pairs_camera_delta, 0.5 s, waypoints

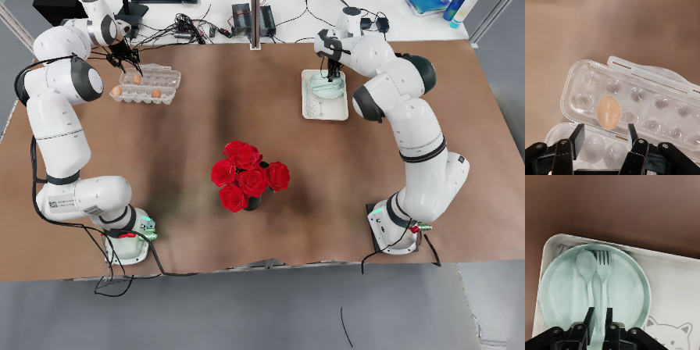R 328 -469 1388, -1 41 91, 13 91 -40, 18. L -630 -507 1373, 0 41 91, 96 -24 11, 55. Camera 1160, 1 -40 -91

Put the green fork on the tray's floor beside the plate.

R: position x=+11 y=+12 z=+31 rotation rx=-0.2 ry=-0.2 rz=-0.5 | L: position x=+0 y=+18 z=+37 rotation rx=-0.1 ry=-1.3 rz=-1.4 grip=-1
